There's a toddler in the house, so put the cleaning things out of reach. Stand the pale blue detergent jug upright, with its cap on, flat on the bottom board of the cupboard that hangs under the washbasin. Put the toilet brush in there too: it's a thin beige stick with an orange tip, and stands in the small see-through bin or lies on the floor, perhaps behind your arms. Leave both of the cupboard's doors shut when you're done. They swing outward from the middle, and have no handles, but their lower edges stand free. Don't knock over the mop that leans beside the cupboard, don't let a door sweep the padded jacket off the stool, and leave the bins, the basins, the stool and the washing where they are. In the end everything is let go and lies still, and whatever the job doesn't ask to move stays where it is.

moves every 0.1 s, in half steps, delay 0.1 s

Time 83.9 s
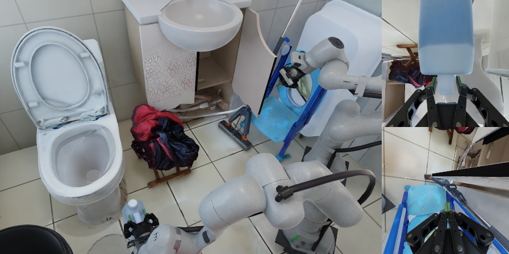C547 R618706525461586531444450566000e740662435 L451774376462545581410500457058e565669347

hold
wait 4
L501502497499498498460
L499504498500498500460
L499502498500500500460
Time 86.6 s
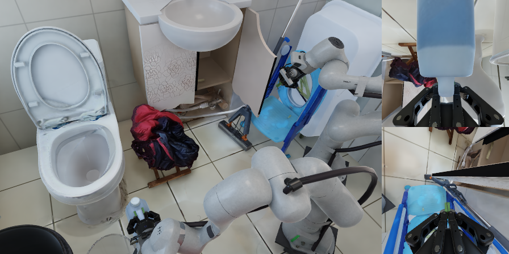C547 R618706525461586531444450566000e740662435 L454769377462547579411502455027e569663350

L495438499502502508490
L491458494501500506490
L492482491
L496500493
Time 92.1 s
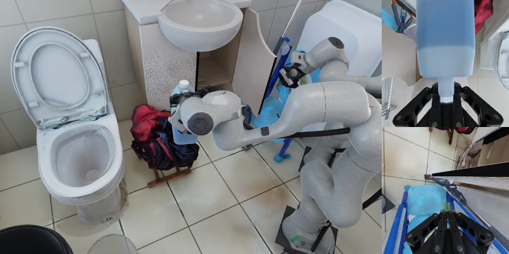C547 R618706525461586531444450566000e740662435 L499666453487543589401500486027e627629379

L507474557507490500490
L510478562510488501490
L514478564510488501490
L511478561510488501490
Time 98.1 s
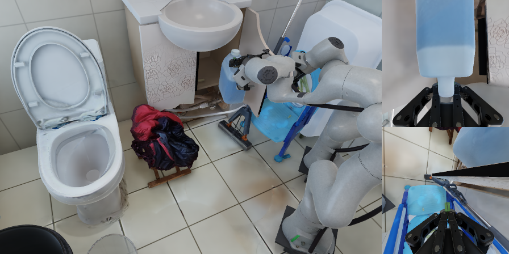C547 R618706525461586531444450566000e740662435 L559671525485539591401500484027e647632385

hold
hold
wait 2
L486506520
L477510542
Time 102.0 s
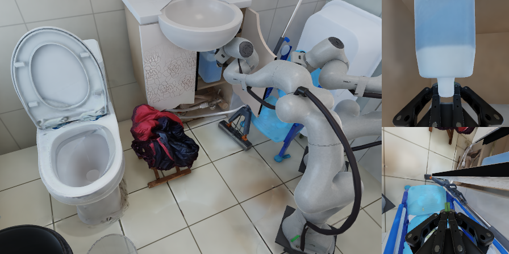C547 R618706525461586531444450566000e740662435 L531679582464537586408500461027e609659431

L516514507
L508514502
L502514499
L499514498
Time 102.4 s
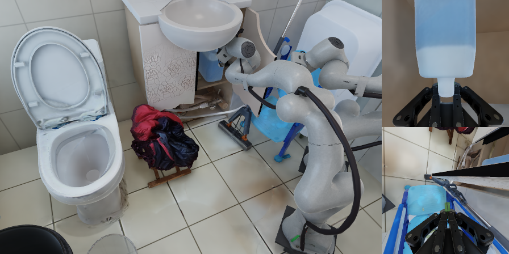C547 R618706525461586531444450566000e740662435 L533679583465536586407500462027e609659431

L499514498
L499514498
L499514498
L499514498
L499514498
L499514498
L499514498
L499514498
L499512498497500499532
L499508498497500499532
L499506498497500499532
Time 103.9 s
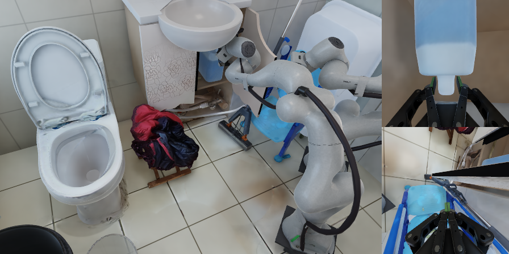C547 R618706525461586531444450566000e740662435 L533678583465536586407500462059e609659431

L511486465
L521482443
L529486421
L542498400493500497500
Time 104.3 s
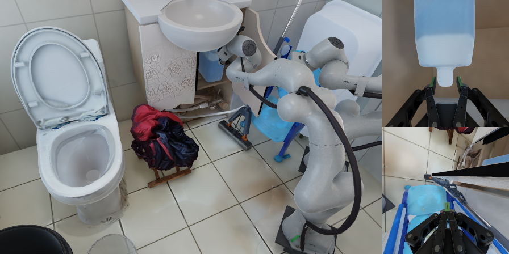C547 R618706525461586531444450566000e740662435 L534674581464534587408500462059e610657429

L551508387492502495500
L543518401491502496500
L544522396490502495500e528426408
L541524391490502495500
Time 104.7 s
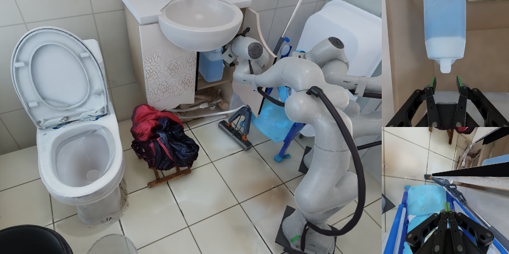C547 R618706525461586531444450566000e740662435 L538670571464534587408500461059e613647420

L535524408491502496500
Re508504509 L522528402486502492500
Re508504509 L506534395481502488500
L495540384478502483500
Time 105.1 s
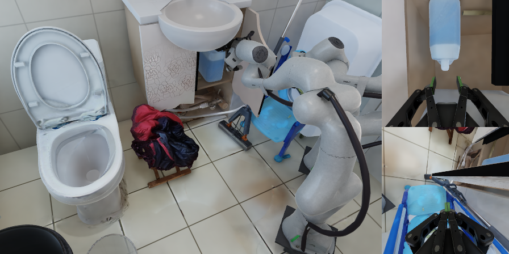C547 R618706525461586532444450566000e740662435 L541671561464536586408501462059e615641411

L497538399481502484500
R498500497 L493538396480502482500
R498500497 L494540394480500482500
L487544386479500480500
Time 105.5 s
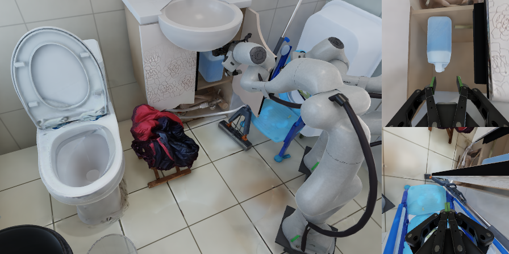C547 R618706525461586532444450566000e741662436 L538673548467544583408504462059e618636402

L491540400482500483500
L485538399483496484500
L481536399485494483500
L473538395487492482500
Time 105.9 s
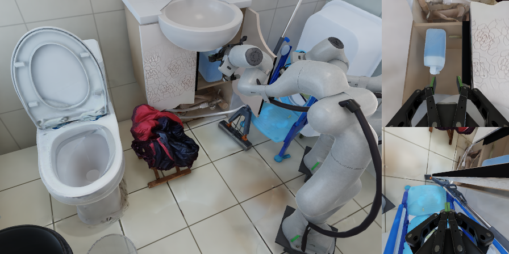C547 R617707525461587531444451566000e741662437 L533675538468549581409507460059e619633396

L480534409488494484500
L474532408491492485500
L471530407493490485500
L464530403495486484500
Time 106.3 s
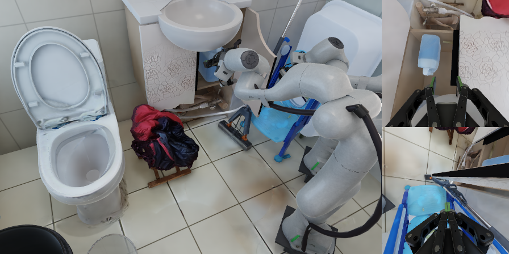C547 R617707525461587531444451566000e741662437 L527677527467553578411510456059e619632391

Re507504507 L474528415495488484500
Re507504507 L475528412497488483500
L474526411497488483500
R498498497 L467526403498488482500
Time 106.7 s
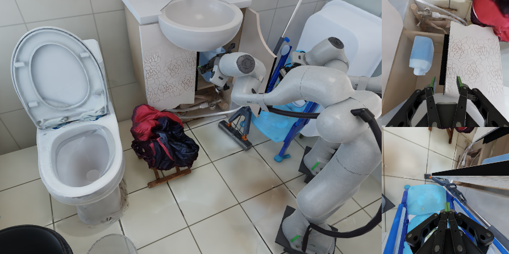C547 R618706526461586532444450566000e742662437 L519678517464554576414512450059e620631387

L475526417498490482500
R488494500498506508500 L474524415498490482500
R479488504497512514500 L474524415500488484500
R470484504497514518500 L471526410500488484500
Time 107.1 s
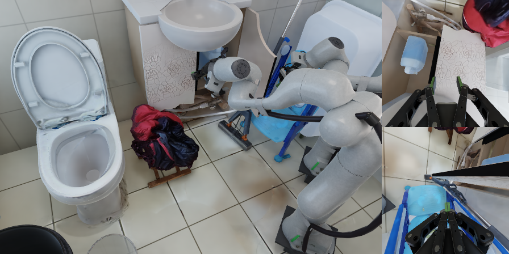C547 R617706525460586532446450568000e742662438 L511679507461555574418516445059e620631384

R470486504497512518500 L479526419500490484500
R469490503496512516500 L483524426500490484500
R471494502498510515500 L490522434498492485500
R469498500497510514500 L494522440498492485500
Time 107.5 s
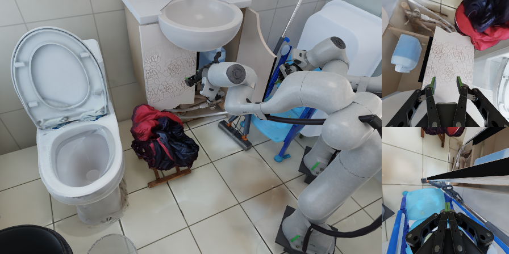C547 R615703526456583534454447571000e742662438 L504680498458556572422519440059e620630382

R471502499496508512500 L498522447499494487500
R473504498496506509500e489486502 L501522452499496487500
R475506497496506509500 L506522456499496487500
R475508497495504508500 L508522460499496487500
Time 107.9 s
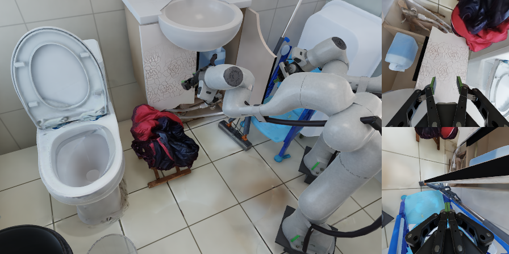C547 R613701527453581535460445573000e742662438 L500680493457557570425521437059e620630381

R476508498497504507500 L509520462499496487500
R478508499497504507500 L510520463500498488500
R477508500497504507500 L510520463498498489500
R479510501 L512520467498498489500
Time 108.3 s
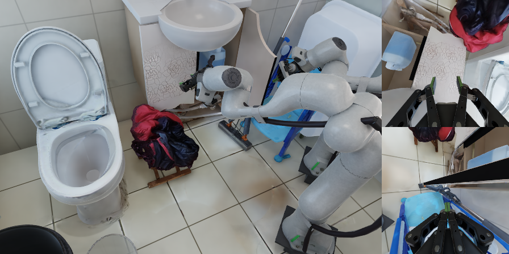C547 R612700527451580536464444575000e743662438 L498680490456557570427522436059e619630381

R481512500 L517520471498500489500
R483512499 L520520476498500489500
R483512499 L521520478498500489500
R483512499 L522520479498500489500
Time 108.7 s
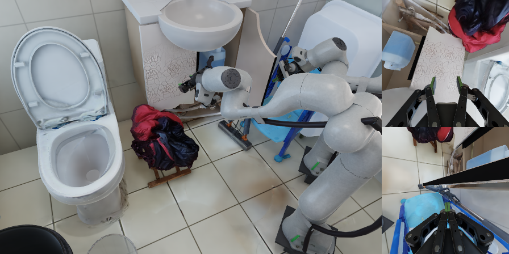C547 R611700527451579536465444575000e742662438 L497681489456557569427522435059e619630381

R486512499 L522520479498500489500
R489510502 L520516479498500492500
R496506505 L514510484
R500502507 L508504490
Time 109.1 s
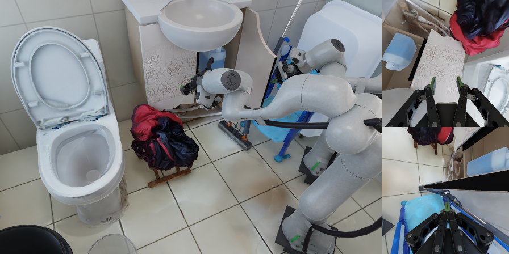C547 R609701525450579535465445576000e741661439 L499683487458559569428525435059e620630379

R505498509 L502502496
R507496507
R506494506 L495500503
R504494502 L495500503
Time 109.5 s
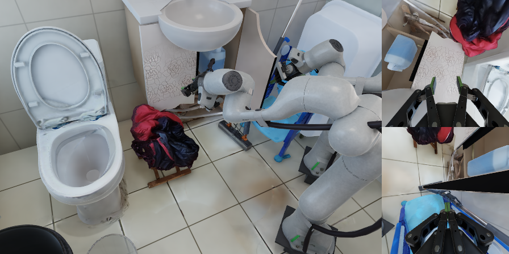C547 R609702526450579535466445576000e740660438 L501683486459559569428525435059e621630378

R502494499 L495500503
R502496499 L495500503
L495500503
L495500503
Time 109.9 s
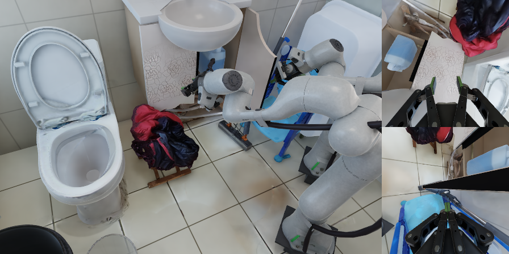C547 R609702527450579536466444576000e740660438 L501683486459560569428525435059e621630378

L496500505
L496500505
R488488491499506514500 L496500505
R473478483499514529500 L496500505
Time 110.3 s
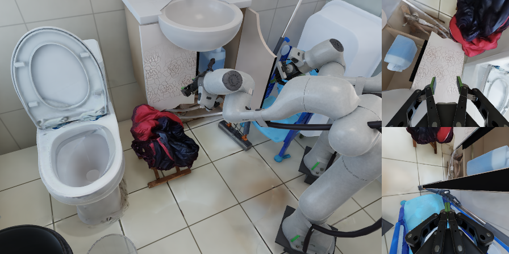C547 R609701527450579535466444576000e740660438 L501683486459560569428525435059e621630378

R465480477499516529500 L496500505
R464492473499514522500 L496500505
R468502470499512514500 L495500503
R466506471499510510500 L495498503
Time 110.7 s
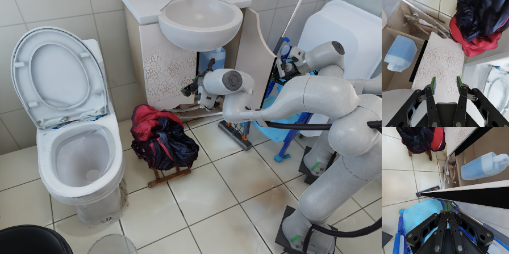C547 R603698525444574538476441577000e739660437 L501683486459560569428525435059e621630378

R463506474500508507500 L497498502
R459508476499508505500
R452512475497508507500
R446514477497508507500
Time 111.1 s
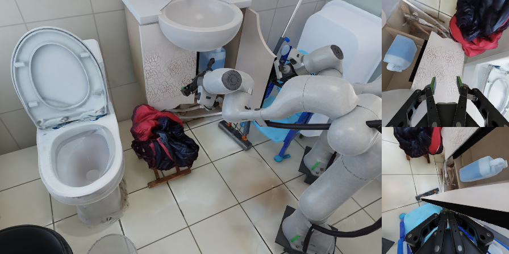C547 R599697521443571541480440577000e738659436 L500683486459560569428525435059e621630379

R436516476497510507500
R432516476495512508500
R419514479495516508500
R411510484496518509500
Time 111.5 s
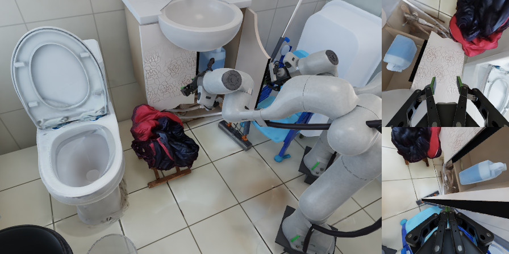C547 R592698517442569543485439578000e733654435 L500683486459560569428525435059e621630379

R399510489496522509500
R392510491496522509500
R386512497495522510500
R382512502496522512500
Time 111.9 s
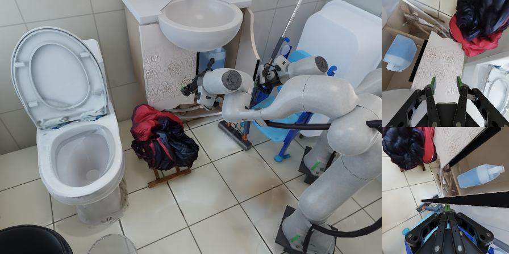C547 R580699514443566549496438578000e720647433 L500683486459560569428525435059e621630379

R400510505495518510500
R401510511498514508500e385456512
R401506514501510506500
R411504515504506507500
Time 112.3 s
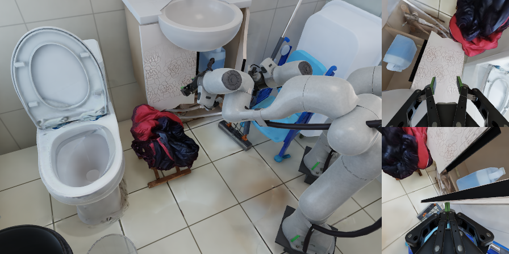C547 R565701515446564555506438578000e701641430 L500683486458560569428525435059e621630379

R405504521508502502500
R402504527513498499500
R411504526512496497500
R408504533514492496500
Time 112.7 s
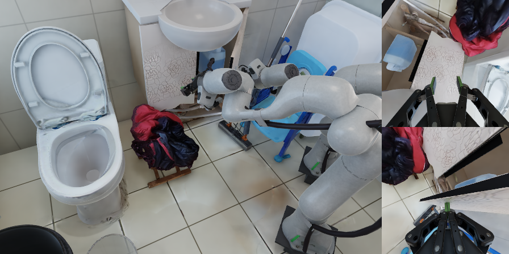C547 R555701517447561558506434575000e689638430 L500683486458560569428525435059e621630379

R406502538517490494500
R416502535516490495500
R416502542518488491500
R416500547520486490500
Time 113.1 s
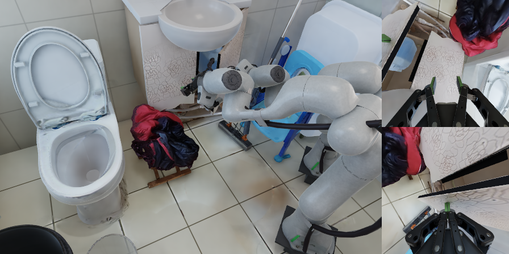C547 R543702523447558562500427568000e674638432 L500683486458560569428525435059e621630379

R426498540518486491500
R426498548518486491500
R425498553522486489500
R440496544516488492500
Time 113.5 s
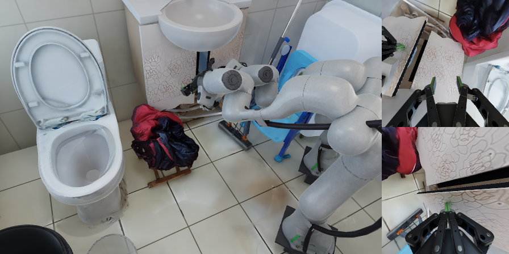C547 R533703530448555565492421560000e662639436 L500683486458560569428525435059e621630379

R446494542515488491500
R454492540515488491500
R459492537515486491500
R461494536514488492500
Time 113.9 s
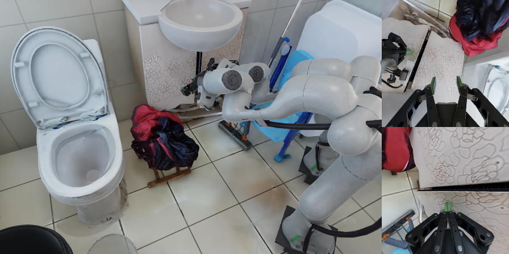C547 R526704537448553568485417554000e653641440 L500683486458560569428525435059e621630379

R468492531513490494500
R474492527510490496500
R479490522510492496500
R481492519508492498500
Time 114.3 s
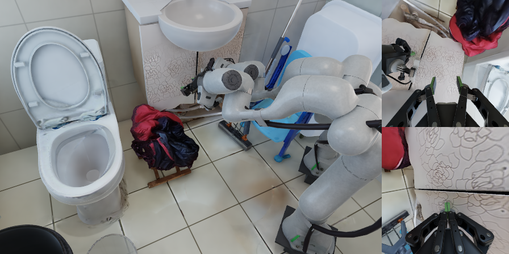C547 R522704542448551568481415549000e647642443 L500683486458560569428525435059e621630379

R484492517508494498500
R485492514506494499500
R489490513506494499500
R492486514506496499500
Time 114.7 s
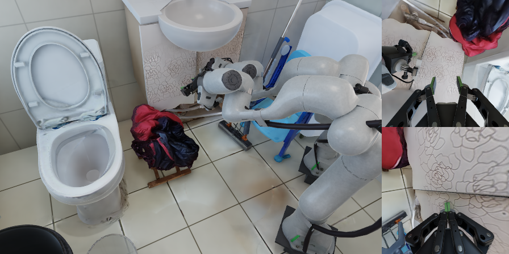C547 R520705543448552568480415549000e646642444 L500683486458560569428525435059e621630379

R498484513506496499500
R505484511507496500500
R523484495505496501500
R538484482505498501500
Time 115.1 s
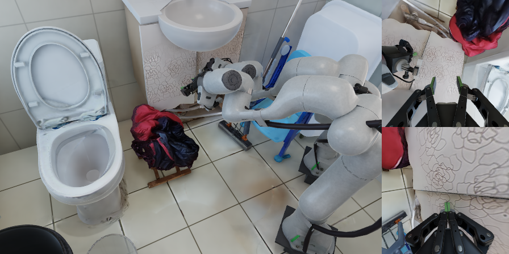C547 R520705543447552568479415548000e646642444 L500683486458560569428525435059e621630379

R549486473
R542492469
R538498467
R536500471
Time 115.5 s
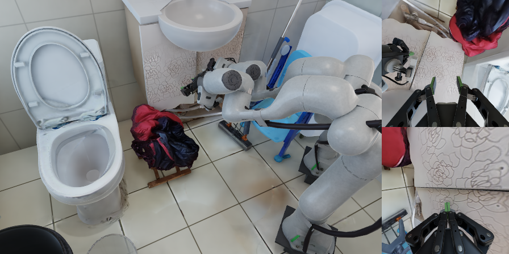C547 R524703540447551568479415548000e650641442 L500683486458560569428525435059e621630379

R537498475
R535496476
R531496478
R530494480505498501500
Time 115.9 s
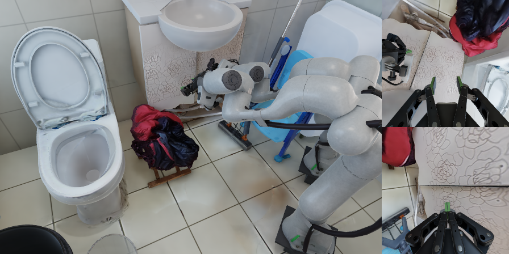C547 R527704537447552567478415548000e653640440 L500683486458560569428525435059e621630379

R529494482507498500500
R529494482507500500500
R527494486507500500500
R522492489507500500500
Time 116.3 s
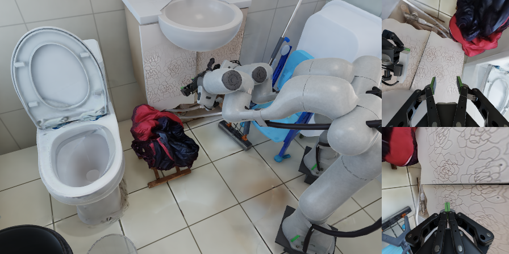C547 R529704535447552567478416549000e655640439 L500683486458560569428525435059e621630379

R519492493508500502500
R518492496508500502500
R517492497508500502500
R516490495508500502500
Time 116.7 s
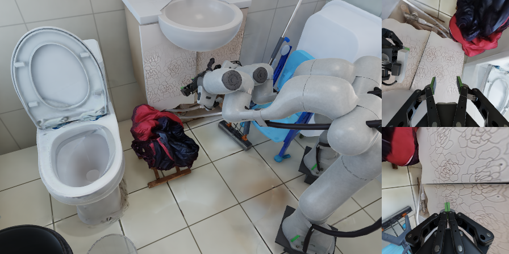C547 R530704535447552567478415549000e656640438 L500683486458560569428525435059e621630379

R513492494505500501500
R509494495
R505498497
hold
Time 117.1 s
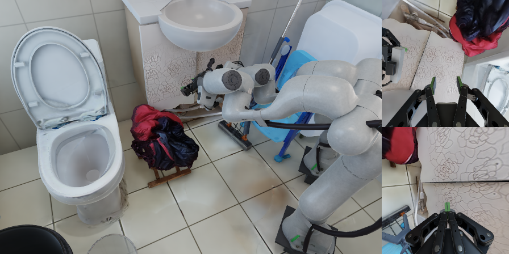C547 R532703534447550568478414546000e657641436 L500683486458560569428525435059e621630379

hold
hold
hold
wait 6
R515502491500500500540
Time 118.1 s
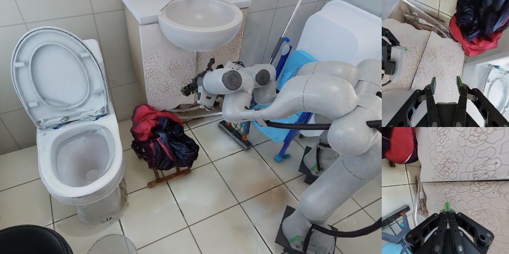C547 R532703534447550569478414546000e657641435 L500683486458560569428525435059e621630378

R534502479500500500540
R548502468500500500540
R553500463500500500540
R551500464502500499540
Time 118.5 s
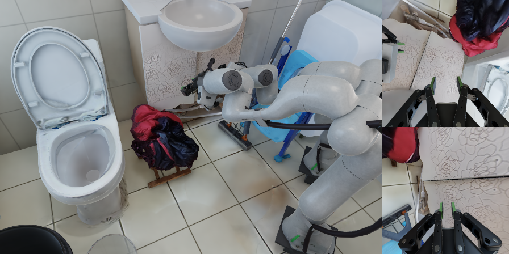C547 R536703532446550568479414547033e660640434 L500683486458560569428525435059e621630378

R538496477504500500531
R533494482504502500518
R529492487506502499505
R529492487
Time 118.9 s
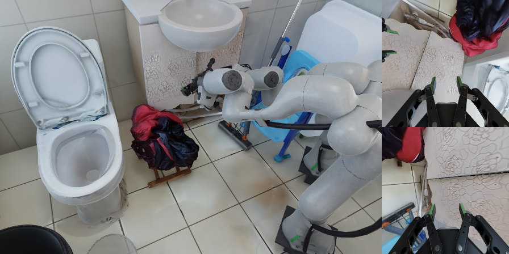C547 R540704529446551567478415548070e666640432 L500683486458560569428525435059e621630378

R529492487
R531492486
R530492484
R527490486
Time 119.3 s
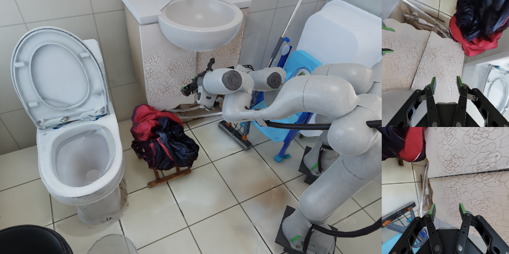C547 R543704527446551567478415548070e668640430 L500683486458560569428525435059e621630378

R523490491
R517490494
R514492496
R512492497
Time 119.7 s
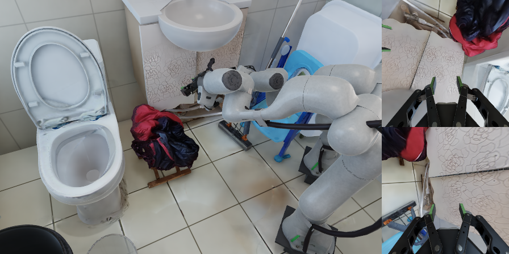C547 R544704526446551567478415548070e670640429 L500683486458560569428525435059e621630378

R512492497
R512494497
R511494498
R506498499
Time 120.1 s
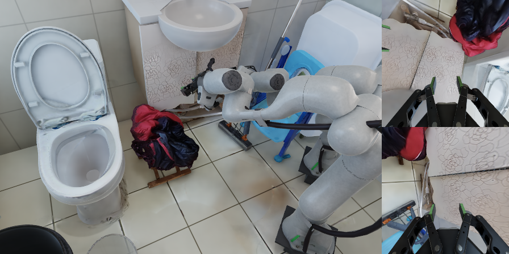C547 R545703526446550568478414546070e671641428 L500683486458560569428525435059e621630378

hold
hold
hold
R498504501
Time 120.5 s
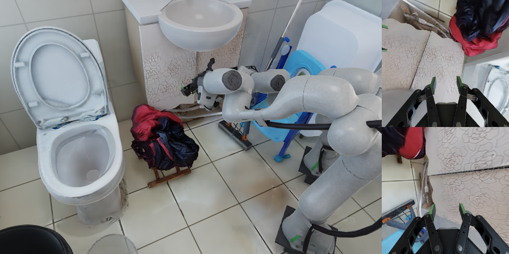C547 R546703526447549569478413545070e671642426 L500683486458560569428525435059e621630378

R497504499
R497504499
R497504499
R497504499
R496504500
R496502500
R496502500
R496502500
R496502500
R496502500
R496502500
R496502500
R496502500
hold
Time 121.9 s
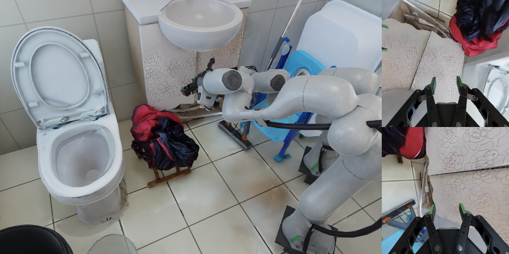C547 R546703526447550569478414546070e671642426 L500683486458560569428525435059e621630378

R497498499
R497496499
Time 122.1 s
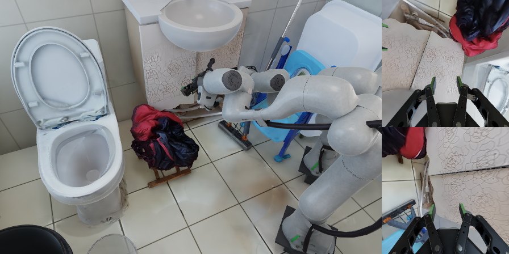C547 R546704526447550568478414546070e671641427 L500683486458560569428525435059e621630378

done
